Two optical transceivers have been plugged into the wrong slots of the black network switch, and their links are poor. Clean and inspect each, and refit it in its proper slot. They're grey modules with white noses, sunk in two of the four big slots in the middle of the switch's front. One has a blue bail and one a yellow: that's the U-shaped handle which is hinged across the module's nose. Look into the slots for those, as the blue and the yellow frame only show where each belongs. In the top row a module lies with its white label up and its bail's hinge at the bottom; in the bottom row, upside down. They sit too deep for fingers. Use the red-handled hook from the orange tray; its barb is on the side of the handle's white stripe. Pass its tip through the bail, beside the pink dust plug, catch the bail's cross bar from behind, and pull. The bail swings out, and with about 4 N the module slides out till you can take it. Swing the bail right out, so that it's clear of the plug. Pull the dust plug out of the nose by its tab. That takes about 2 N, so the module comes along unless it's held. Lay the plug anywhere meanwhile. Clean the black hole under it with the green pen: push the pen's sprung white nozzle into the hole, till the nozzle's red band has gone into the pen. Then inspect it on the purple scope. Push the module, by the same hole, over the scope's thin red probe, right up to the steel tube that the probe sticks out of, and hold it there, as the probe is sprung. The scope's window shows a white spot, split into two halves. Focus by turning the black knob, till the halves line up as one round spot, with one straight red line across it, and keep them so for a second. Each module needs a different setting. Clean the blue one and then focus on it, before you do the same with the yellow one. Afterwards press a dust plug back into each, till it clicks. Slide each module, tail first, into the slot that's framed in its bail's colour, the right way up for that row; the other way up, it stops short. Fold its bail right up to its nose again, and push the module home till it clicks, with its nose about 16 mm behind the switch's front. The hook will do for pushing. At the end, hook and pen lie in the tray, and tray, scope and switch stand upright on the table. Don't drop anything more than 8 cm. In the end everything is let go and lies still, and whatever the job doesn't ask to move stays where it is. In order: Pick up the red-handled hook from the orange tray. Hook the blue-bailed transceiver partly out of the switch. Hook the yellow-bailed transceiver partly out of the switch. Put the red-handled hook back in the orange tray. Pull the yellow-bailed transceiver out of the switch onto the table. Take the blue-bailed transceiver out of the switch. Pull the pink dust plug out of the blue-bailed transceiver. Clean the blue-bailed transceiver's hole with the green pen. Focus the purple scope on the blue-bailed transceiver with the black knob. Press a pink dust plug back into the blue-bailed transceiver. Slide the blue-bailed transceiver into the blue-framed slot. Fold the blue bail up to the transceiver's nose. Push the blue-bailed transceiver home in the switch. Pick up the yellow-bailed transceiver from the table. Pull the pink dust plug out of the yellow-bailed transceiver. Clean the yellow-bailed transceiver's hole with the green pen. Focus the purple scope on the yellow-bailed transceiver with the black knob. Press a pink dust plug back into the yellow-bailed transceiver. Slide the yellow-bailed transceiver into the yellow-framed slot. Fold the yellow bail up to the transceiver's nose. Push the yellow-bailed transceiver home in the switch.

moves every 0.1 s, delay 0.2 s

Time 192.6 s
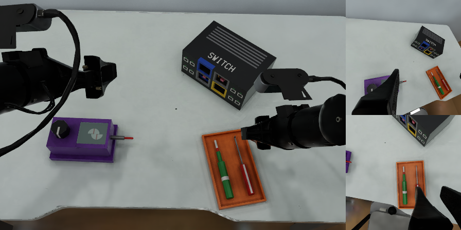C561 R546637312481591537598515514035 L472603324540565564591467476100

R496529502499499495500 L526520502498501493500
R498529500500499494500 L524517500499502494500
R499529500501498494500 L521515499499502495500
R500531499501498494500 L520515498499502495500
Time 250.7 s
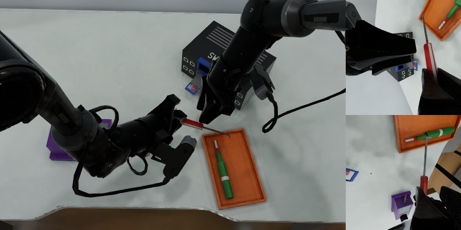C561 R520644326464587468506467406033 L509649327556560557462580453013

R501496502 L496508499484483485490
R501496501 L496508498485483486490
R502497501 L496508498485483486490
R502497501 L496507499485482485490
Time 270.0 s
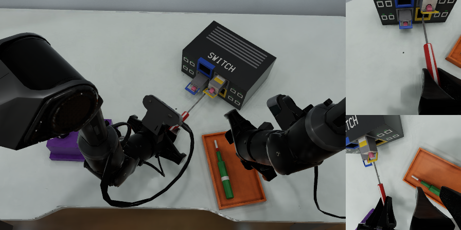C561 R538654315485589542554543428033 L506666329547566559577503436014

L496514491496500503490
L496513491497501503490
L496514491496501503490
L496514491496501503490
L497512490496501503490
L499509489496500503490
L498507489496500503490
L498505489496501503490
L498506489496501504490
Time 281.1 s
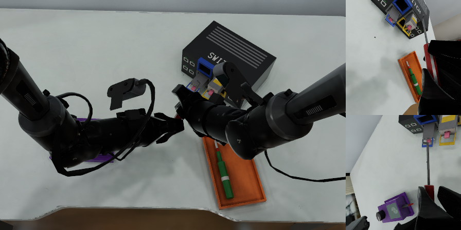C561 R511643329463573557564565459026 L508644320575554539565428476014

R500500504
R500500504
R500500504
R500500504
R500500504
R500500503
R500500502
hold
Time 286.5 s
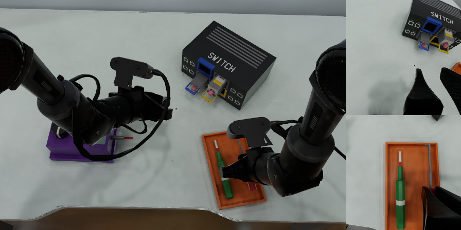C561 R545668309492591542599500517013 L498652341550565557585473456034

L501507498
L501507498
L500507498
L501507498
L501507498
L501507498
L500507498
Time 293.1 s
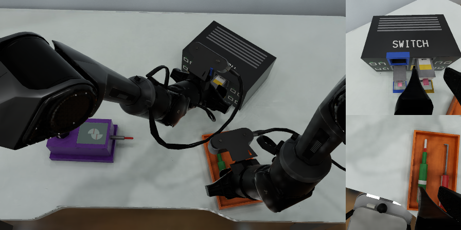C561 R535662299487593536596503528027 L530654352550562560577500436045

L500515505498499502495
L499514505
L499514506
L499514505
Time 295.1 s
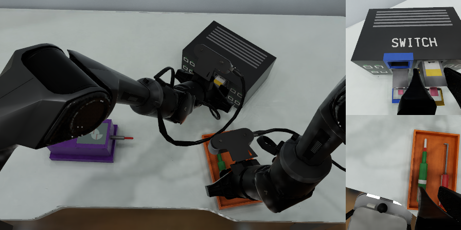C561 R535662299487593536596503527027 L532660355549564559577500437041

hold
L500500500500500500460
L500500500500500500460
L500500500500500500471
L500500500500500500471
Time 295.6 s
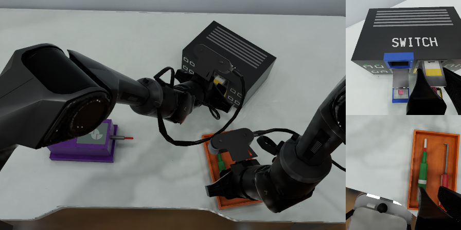C561 R535662299487593536596503527027 L532660355549564559577500437030

L500500500500500500471
L494500492
L489500484
L484501477
L481501475
L481501474
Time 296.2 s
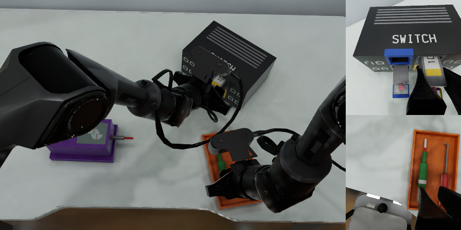C561 R535662299487593536596503527027 L529660352548564560577501437030

L481501474
L480501473
L480501472
L472498484500498499490
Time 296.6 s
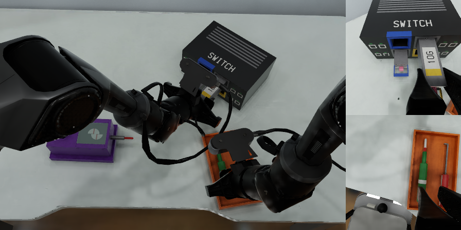C561 R535662299487593536596503527027 L523660345548564560577501437030

L467492496500497498490
L468483515502496497490
L469478528504495496490
L469478534505494496490
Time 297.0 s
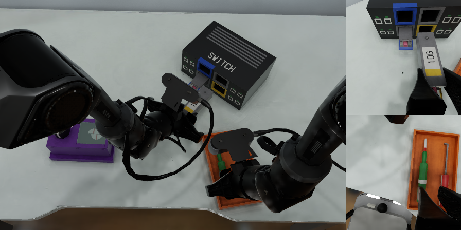C561 R535662299487593536596503527027 L512663340545568558579501438030

L478482526504496496490
L479489523503497497490
L479494522503498497490
L473498526503496498490
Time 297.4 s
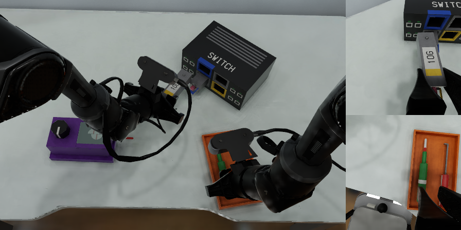C561 R535662299487593536596503527027 L502660349542567562583500444030

L481497521503497498490
L480503520503497498490
L480507518503498498490
L478510519503498498490
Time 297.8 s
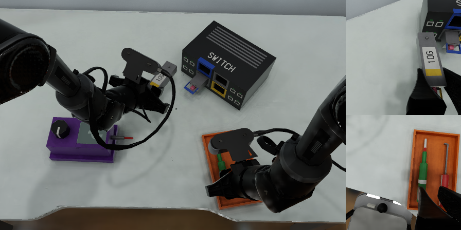C561 R535662299487593536596503527027 L493662355539567564585501448030

L484506515502498498490
L490506512503499497490
L497506509503500497490
L499508508503500497490
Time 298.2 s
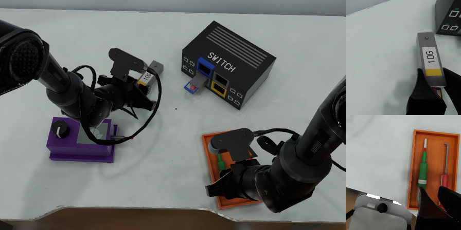C561 R535662299487593536596503527027 L486667359536567564587501450030

L501504506503500498490
L502502506503500498490
L504500506504500498490
L504500506504501498490
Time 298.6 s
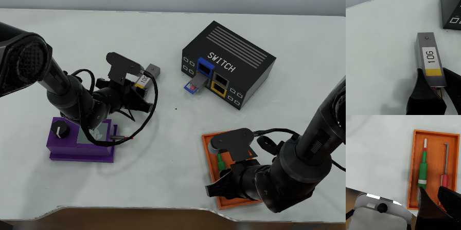C561 R535662299487593536596503527027 L484672359536568564587500450030

L504501505504501498490
L503501505503500498490
L503501505504500498490
L503501504503501498490
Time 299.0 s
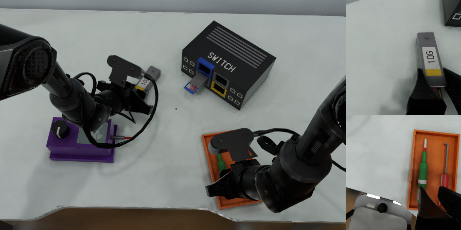C561 R535662299487593536596503527027 L485674360537567565587500450030

L502500502
L501499501
hold
hold
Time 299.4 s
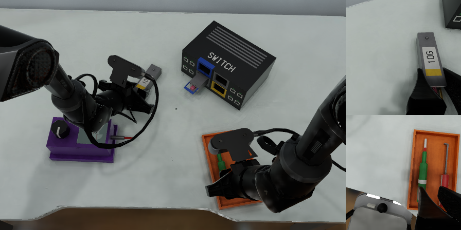C561 R535662299487593536596503527027 L485674361537565566587500450030

L501499501501500499519
L501500500501500499519
L501500500501500499517
L501499501
L502498501
L502497501
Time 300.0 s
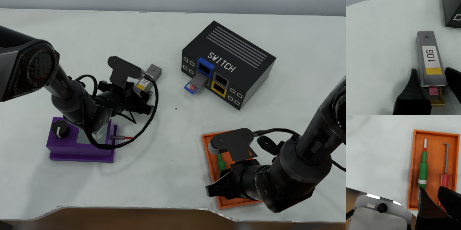C561 R535662299487593536596503527027 L485674361537565566587500450048

L502497501
L503485501
L504472500
L516465499501503499500
L529464498501505500500
L541476493500507500500
L547485490499508500500
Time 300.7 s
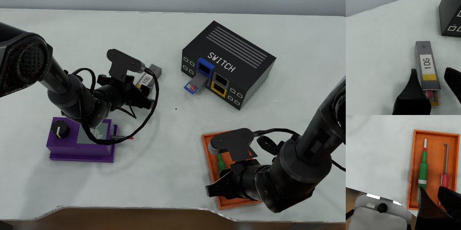C561 R535662299487593536596503527027 L488666362539564566586501449048

L548490491499508500500
L546490491500507500500
L542490491500506500500
L536492490500505500500
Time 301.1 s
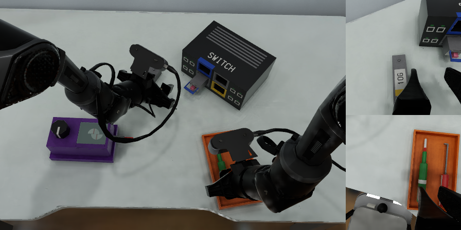C561 R535662299487593536596503527027 L502663359544565562581500442048

L530494491500505500500
L522495493500504500500
L517499497
L514503499
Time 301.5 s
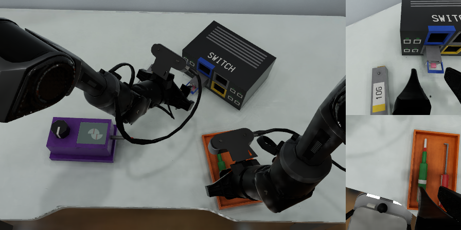C561 R535662299487593536596503527027 L512661357548564560578500438048

L513505501
L512506500
L511506500
L511505500
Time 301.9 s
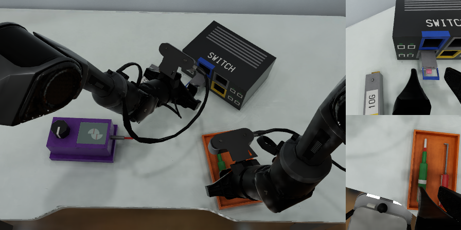C561 R535662299487593536596503527027 L515662358548564560578500437048

L511505500499502500500
L509503499
L507502497
L505501496
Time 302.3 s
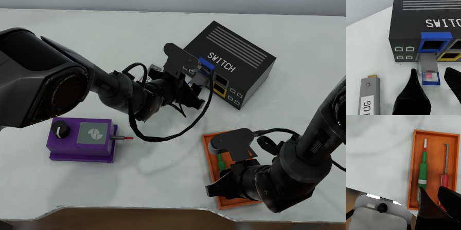C561 R535662299487593536596503527027 L517663359548564560578500437048

L504500496
L504500496
L503500497
L502500498
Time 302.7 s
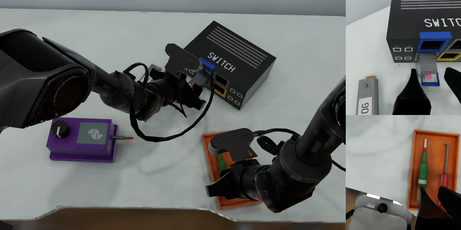C561 R535662299487593536596503527027 L517664359549564559577500436048

L502500498
L502500498
L502500498
L502500498
L502500498
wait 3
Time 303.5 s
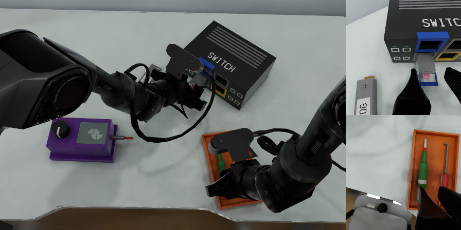C561 R535662299487593536596503527027 L518664358549564559577500436048

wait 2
L501504505
L502508509
L502508511
L502508510500500500493
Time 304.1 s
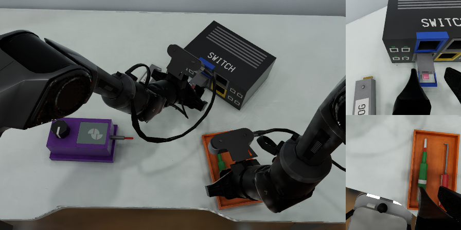C561 R535662299487593536596503527027 L519665359549564559577500436048

L500506510500500500493
L500505510
L500505510
L500505510
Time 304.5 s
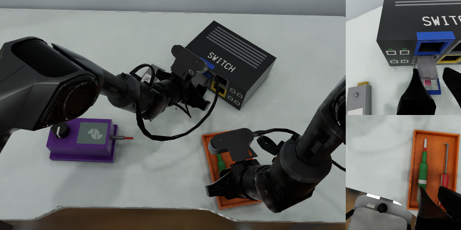C561 R535662299487593536596503527027 L521667361550564558576500435042

L500505510
L499504508
L497502506
L496501505
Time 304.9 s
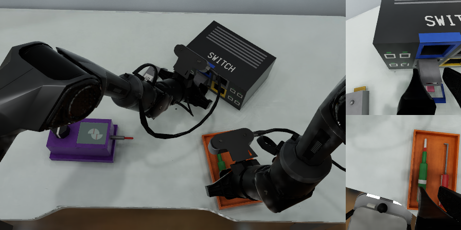C561 R535662299487593536596503527027 L522669363550565558576500435042

L496500505
L496499505
L496499505
L496499505
L496499505
L496499505
L496499504
L496500504
L497500502
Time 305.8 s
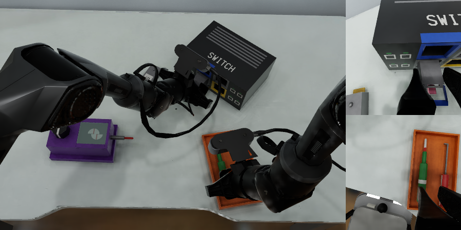C561 R535662299487593536596503527027 L522669363550565558576500435042

L499500501
hold
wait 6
R497497507503495500500 L499499501500500500460
R494495514505489500500 L499499501500500500460
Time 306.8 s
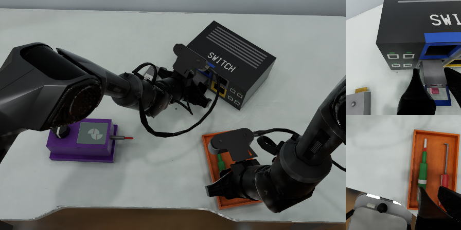C561 R535662299487593536596503527027 L522669364550565558576500435042

R491491522509483501500 L499499501500500500471
R489487527511479502500 L499500501500500500471
R486484530514477502505 L499499501500500500471
R485482531515476502505
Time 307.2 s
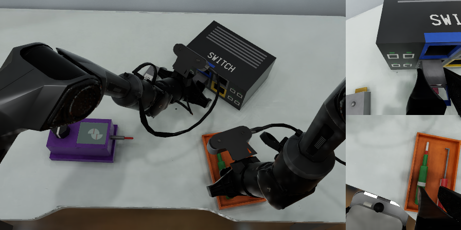C561 R535661302483591537592501540027 L522669364550565558576499435030

R485481531516476502500 L493499494
R485481531516476502500 L487499487
R486480530517476502500 L482500480
R487479529517476501500 L479500477
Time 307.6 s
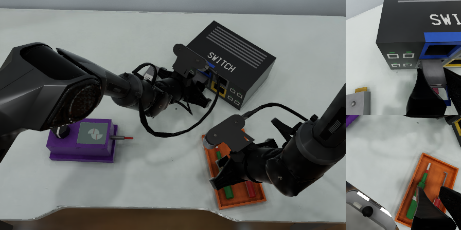C561 R532657310472586542579496562031 L520669362550565558576500435030

R488478527518477501505 L479500477
R489477526518477501505 L479500477
R490477524518477501505 L479500476
R491477523519478500500 L479500475
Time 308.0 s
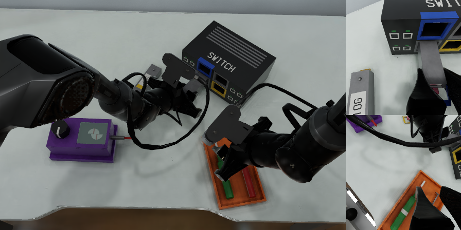C561 R529652316460579546561485578035 L514669355550564558576499435030

R492477521519478500500 L481492477500501497490
R493477520519478500500 L483483480500503493490
R495476519519478500500 L494464490500506486490
R495476518520478499500 L503451498500508480490
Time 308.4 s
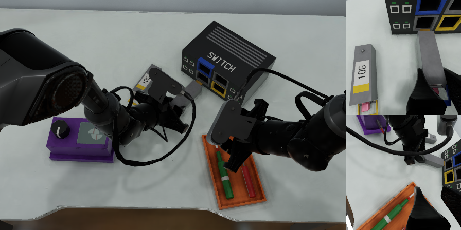C561 R528647321450572548541471587038 L506671346550567555576497435030

R496476515520479499500 L507447496498511478490
R498477514520479499500 L508448491495512478490
R499477512520479499500 L508452482492514480490
R500478511520479498500 L510455477490515482490
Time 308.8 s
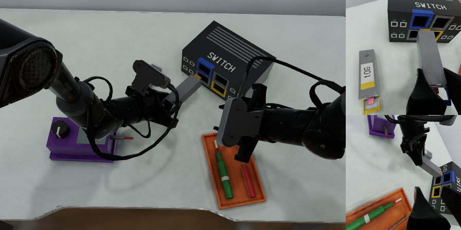C561 R528642325441565547520455587038 L506659345567558547568480429030

R501478508520479498500 L511458472488516484490
R502479507520479498500 L513460469486516486490
R504480505519480498500 L512463466484516489490
R504481504518481498500 L510468467485516492490
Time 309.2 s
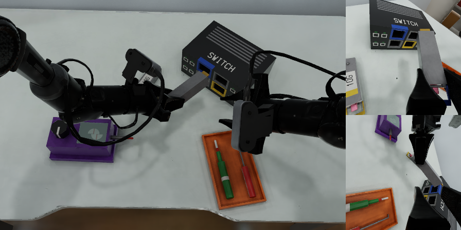C561 R530637326433559544499439579038 L508648337581551528551460424030

R502484503514486499500 L508474474489512495490
R503486502513487499500 L505478479491510497490
R503487502512488499500 L503480483492509498490
R504487502512488499500 L503481485493508498490
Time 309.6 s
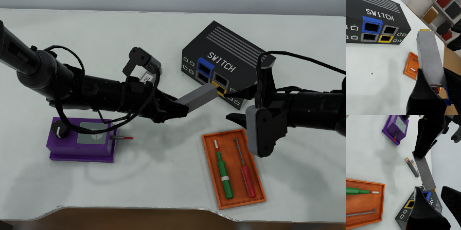C561 R532633326427555540482428567038 L510641327586551507539445426030

R502489502510490500500 L502483488495506498490
R498492504508492501500 L503485493498504497490
R494495506507494501500 L503487497500502497490
R492498506506495501500 L503488499500501497490
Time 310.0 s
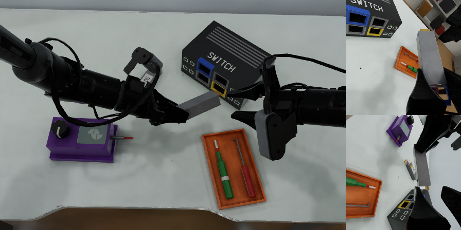C561 R532631326424554537475424560038 L510639324586552499535441428030

R491500505504496501500 L503488500501501497490
R490502505503496501500 L503489500501501497490
R491501505503497502500 L503489501501501497490
R494500505502498502500 L503489501501501496490
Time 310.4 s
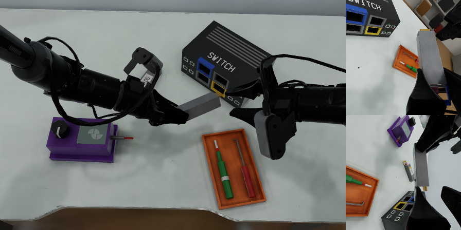C561 R531631327423553536471422555038 L510639324586552499535440428030

R496499504 L503489501501501496490
R496498504 L504489500501501497490
R496498503 L504490500501500497490
R497498503 L504490500501500497490
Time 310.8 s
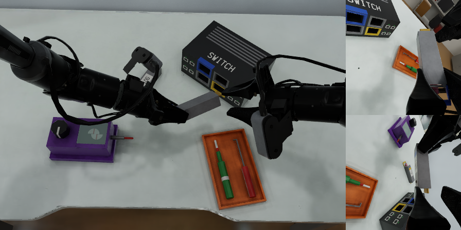C561 R530632327423553536470421554038 L510639324586551499535440428030

R497498503 L504490500501501497490
R497499504 L504490500
R497498504 L503490500
R497498504 L503491500
R497498503 L504491500
R497498503 L504490500
R497498503 L503490500
R497498503 L503491499
R491504506501499503500 L503491499
R486509507502499504500 L503490499
R488509506502499503500 L504490499
R489507506502499503500 L504491499
R490506506 L503491499
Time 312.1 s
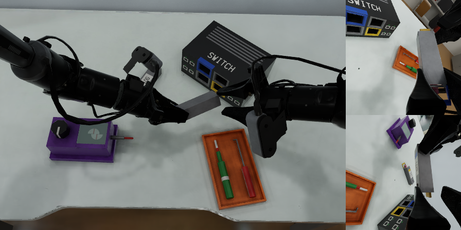C561 R527634328421551535472420553038 L510639324586551499534440428030

R489506506 L503491499
R491505504 L503491499
R492504504 L503491499
R493503504 L503491499
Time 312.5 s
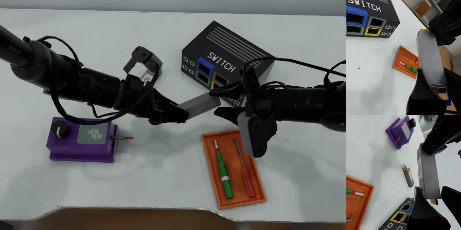C561 R524637330420549535473419552038 L510639324586551499534440428030

R492503505 L503492500
R492504505 L502493500
R494503504 L501496500
R497502502 L501497500
